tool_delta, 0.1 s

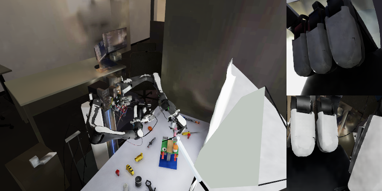R 60 746 1019, 76 21 61, 45 50 -74, 36, tips 33 104 75, 35 43 80, 22 77 10, 38 76 -3, 52 74 -17. L 253 952 965, -32 61 -73, 94 27 -18, 14, tips 33 -88 72, 34 -47 74, 21 -71 12, 36 -70 -1, 51 -70 -13. Camera 1092, 0 53 85, 100 0 0

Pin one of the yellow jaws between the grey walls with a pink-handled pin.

R502512498497496520497t500500500i500500500 L500500500500500500486t500500500i500500500
